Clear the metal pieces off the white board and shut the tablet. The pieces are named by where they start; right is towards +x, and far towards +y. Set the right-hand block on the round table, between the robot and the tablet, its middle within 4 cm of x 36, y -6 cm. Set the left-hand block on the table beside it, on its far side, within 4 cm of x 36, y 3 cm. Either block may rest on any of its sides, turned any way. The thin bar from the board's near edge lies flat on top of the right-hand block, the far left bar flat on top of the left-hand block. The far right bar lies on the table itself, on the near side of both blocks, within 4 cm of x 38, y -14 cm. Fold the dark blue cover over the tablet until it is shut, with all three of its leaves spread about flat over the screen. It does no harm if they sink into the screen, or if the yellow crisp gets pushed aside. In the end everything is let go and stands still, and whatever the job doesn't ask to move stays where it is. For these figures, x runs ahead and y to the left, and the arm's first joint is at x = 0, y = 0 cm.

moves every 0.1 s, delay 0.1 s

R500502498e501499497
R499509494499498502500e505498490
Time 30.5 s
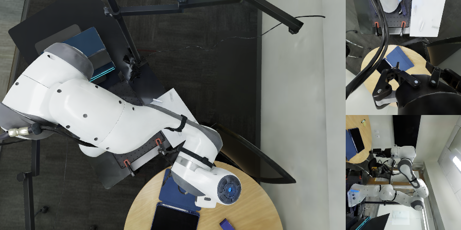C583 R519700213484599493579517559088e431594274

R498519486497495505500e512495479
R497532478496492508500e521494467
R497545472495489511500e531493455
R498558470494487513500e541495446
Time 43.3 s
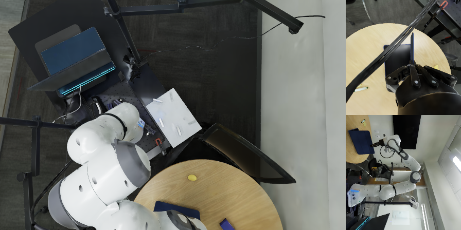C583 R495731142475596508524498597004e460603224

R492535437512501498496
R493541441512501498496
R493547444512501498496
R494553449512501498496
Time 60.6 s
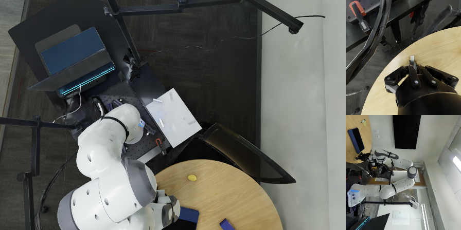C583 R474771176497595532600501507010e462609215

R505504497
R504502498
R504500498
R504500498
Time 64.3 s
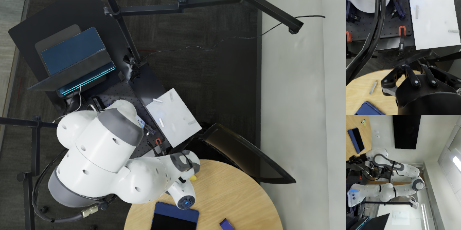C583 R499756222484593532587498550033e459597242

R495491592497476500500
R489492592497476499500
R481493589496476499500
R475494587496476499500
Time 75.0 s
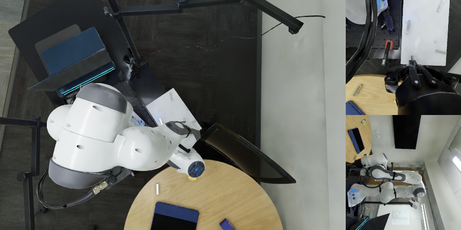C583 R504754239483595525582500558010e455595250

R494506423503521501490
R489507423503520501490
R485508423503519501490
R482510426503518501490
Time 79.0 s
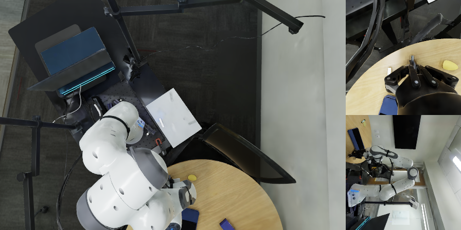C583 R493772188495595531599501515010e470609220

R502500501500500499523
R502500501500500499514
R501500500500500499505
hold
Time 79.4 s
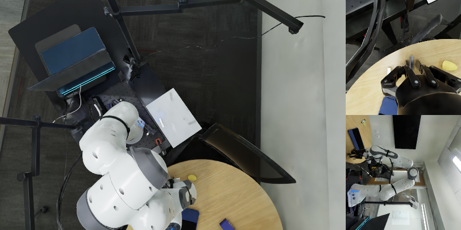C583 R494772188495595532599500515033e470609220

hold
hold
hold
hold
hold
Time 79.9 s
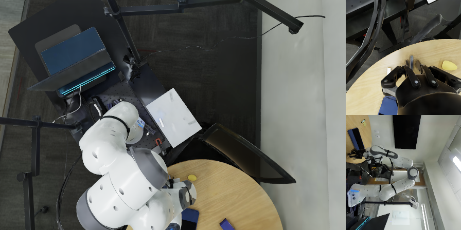C583 R494772188495595532599500515033e470609220

hold
R500493501
R500486501
R501467505
R501448509501499501500
R503444537505497502500
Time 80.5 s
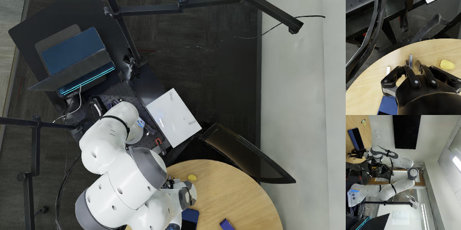C583 R495770187496595531599499515033e469608222

R504447564508496503500
R501460588510494505500
R499472601512493506500
R492480605512493506500
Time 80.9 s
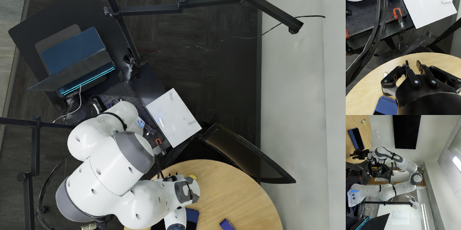C583 R499758201495592538598497521033e463601231

R488485604513493506500
R480488602513493506500
R475490600513493506500
R468493596512493506500
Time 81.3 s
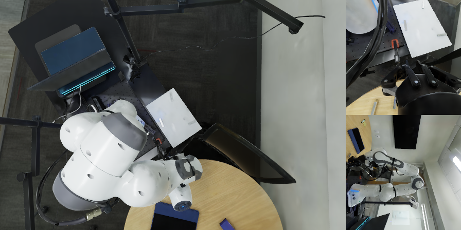C583 R497756231487586549596498529033e461598239

R463495592512492506500
R462496580511493505500
R463497568509493505500
R470496548507495503500
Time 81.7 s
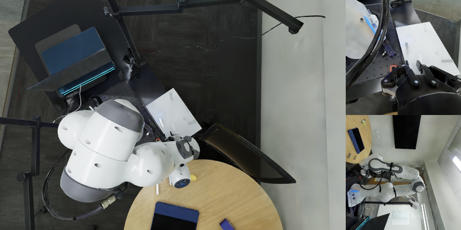C583 R487757259477578558593499537033e462597245

R477496534505496503500
R485495520503498502500
R490494512
R493494508
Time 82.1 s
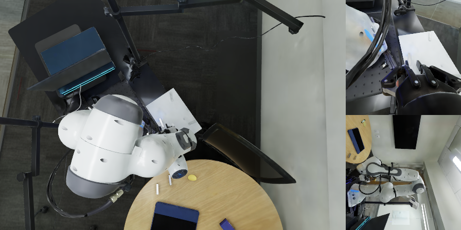C583 R483758265475576560592500539033e463597246

R493494507
R493494507
R493494507
R493494507
R493494507
R494494506
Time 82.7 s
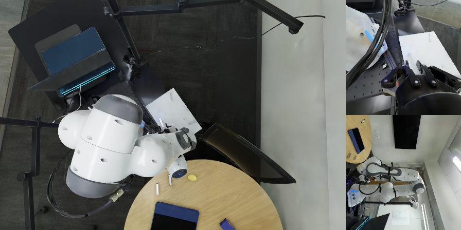C583 R482758266474575561592500540033e463597247

R497495504
R499496501
R500497499
R500499499
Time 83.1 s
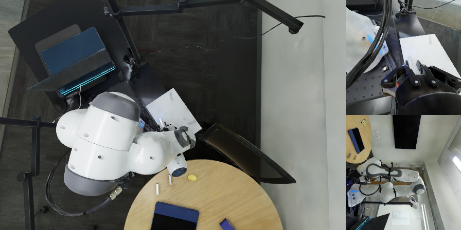C583 R481757268473575561591499541033e461597248

R500499498
hold
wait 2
R498503504
R496507510
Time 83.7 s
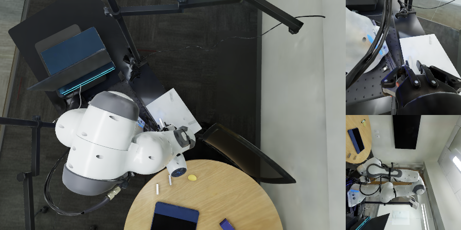C583 R481756268474575561592499540033e461597248

R494514515
R493521516
R494522510499498500488
R495522505499498500488
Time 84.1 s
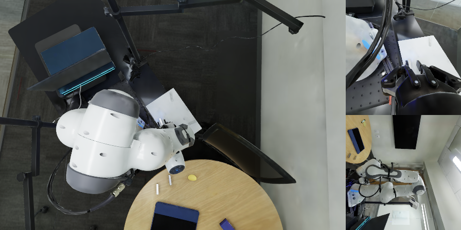C583 R480758272475574562592499538030e463597249

R497519501499498500491
R499517499
R501516498
R503515498
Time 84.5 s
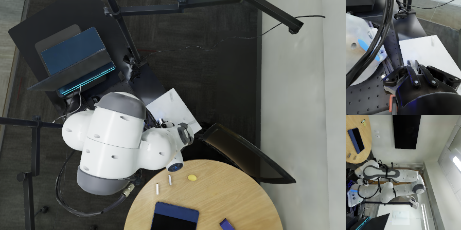C583 R478760273474574562592500538021e466598248

R504513498
R504512498
R504511498
R503511498
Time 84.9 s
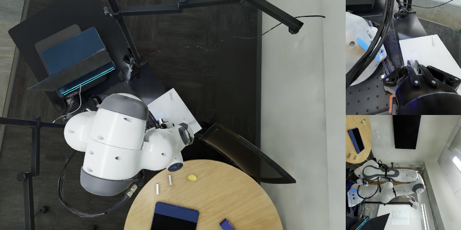C583 R478761273474574562592500538021e467599247

R503511498
R502510499
R502508499
R502507499
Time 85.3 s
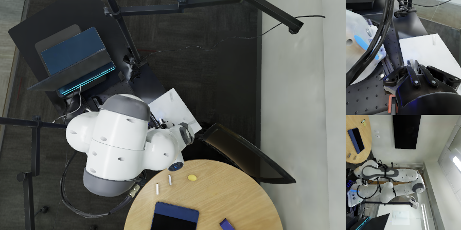C583 R478762273474574562592500539021e468599247

R502507499
R502506499
R502506498
R502506498
R502506498
R502506498
R502506498
R502506499
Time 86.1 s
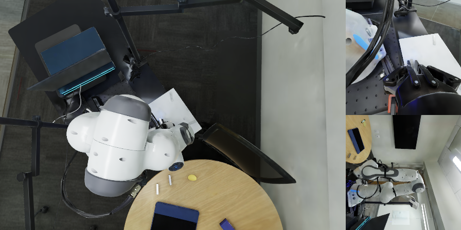C583 R479763273474575561592500540021e469600246

R501505500
R501503500
hold
hold
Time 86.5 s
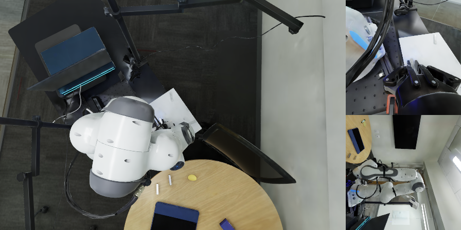C583 R479764273473575561592500540021e471601246

hold
hold
R501500499500501500479
R501500499500501500479
R500500499500500500482
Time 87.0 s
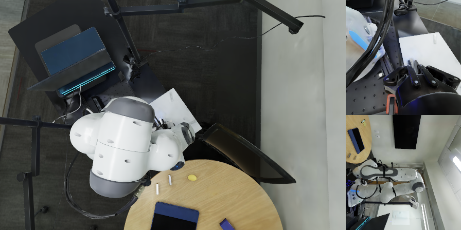C583 R479764273474575561592500540009e471601246

R498500499500500500491
R498500499500500500491
R498500500500500500491
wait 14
R499494497
R500487495
R507474481500501500491
R514462467500502500491
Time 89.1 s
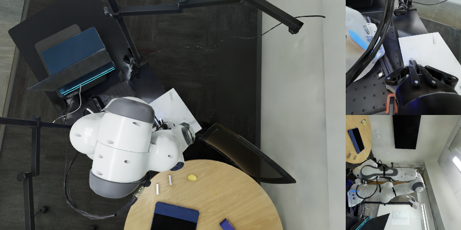C583 R479763272474575561592499540009e469600245

R524461444500506501491
R533465427501510501491
R531473415501512501491
R525481409502512502491
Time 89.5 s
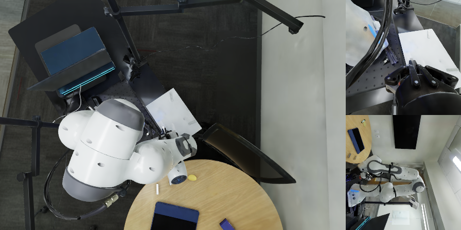C583 R487756254480576562594497534009e462598242

R513487406502512504491
R505492405503511505491
R495497405503510506491
R488499404503509506491
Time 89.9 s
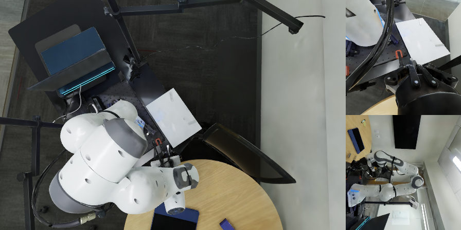C583 R491753227489576564598496521009e461600233

R480501405503507505491
R474501405503506504491
R467502407503506504491
R463503408503505504491
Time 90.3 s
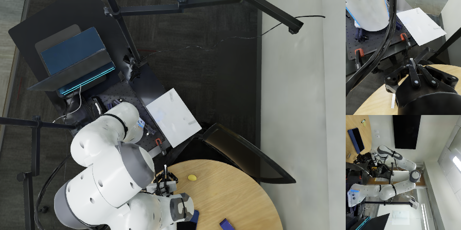C583 R486754200496577564599497511009e462606221

R465513421503504504491
R469523434503502504491
R478529457504500504491
R486530475504498505491
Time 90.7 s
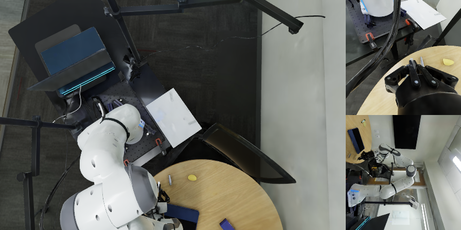C583 R477761180500577564600496504009e463613210

R494521487504497504491
R499512491503497503491
R501504491502498502491
R501499491
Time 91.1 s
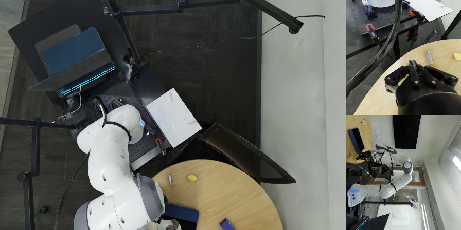C583 R475768178497575566600499506009e466620203

R501498492
R501499492
R501499492
R501499492
R501499492
R501499492
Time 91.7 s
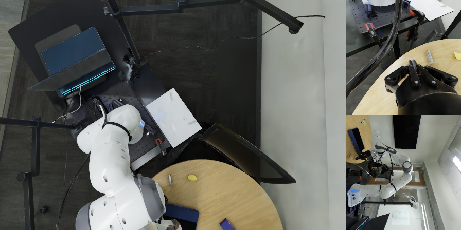C583 R475768178497575566600498506009e467621203

R500499493
R499499495
R498499497
R497499498
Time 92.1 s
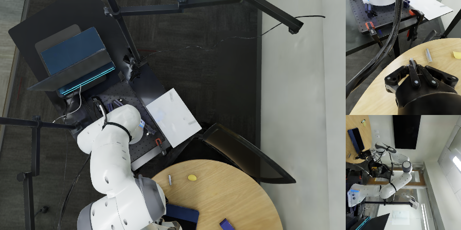C583 R476768177497575567600498506009e467622202

R497499499
R497499499
R497499500
R497499500500500502524
R497499500500500502524
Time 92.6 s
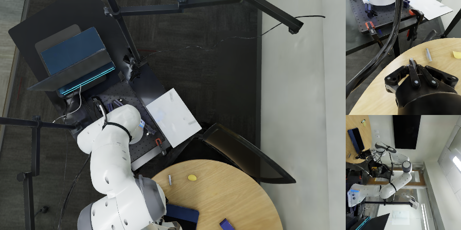C583 R476768176497575567600498506009e467622202

R497499500500500502523
R497498500500500502514
R497496500499500502505
R497495500
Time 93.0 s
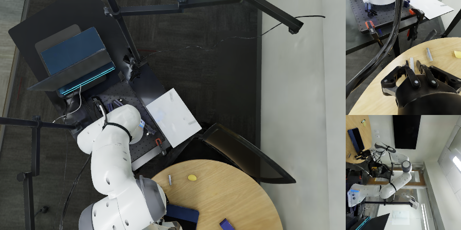C583 R476769176497574567600499506033e467623202

R497495500
R497495500
R497495500
R498495500
R499495501
R500496501
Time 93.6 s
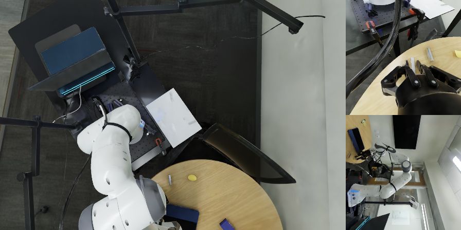C583 R475769176496574567600500506033e467622202

R500489501
R500482501
R505466509499495500500
R510452518500490500500
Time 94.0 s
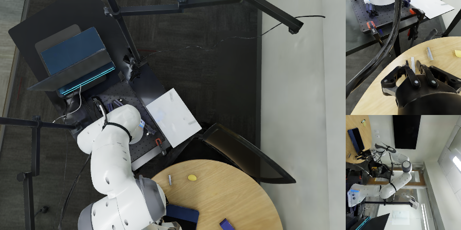C583 R475767175495575566600500507033e467620204

R522455541499476500500
R533464560498465500500
R539476576498456499500
R540485584498451498500
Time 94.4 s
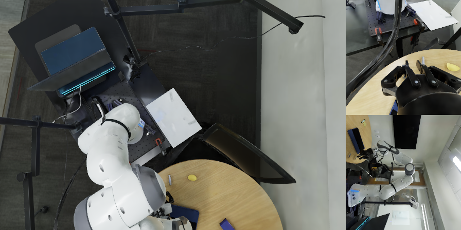C583 R483757186477575562594500535033e469614214

R534491583497449497500
R528493580497449496500
R522493577497449495500
R519493575498448494500
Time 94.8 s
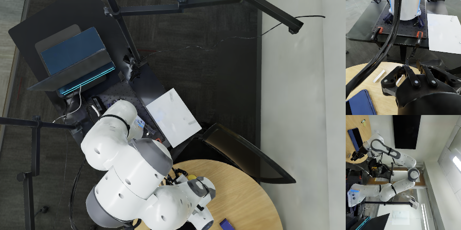C583 R494756207452576544568501573033e474608227

R515493575499447494500
R513493575500447494500
R509494575501446494500
R507495574502445494500
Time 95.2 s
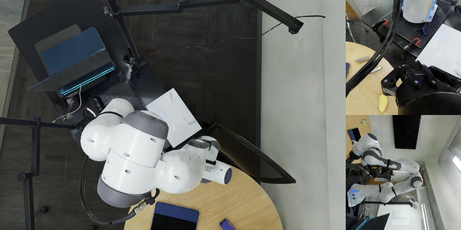C583 R502755233439578509516502599033e476604243

R503495574502445494500
R500496573503444494500
R497497573504444495500
R494497572504444496500
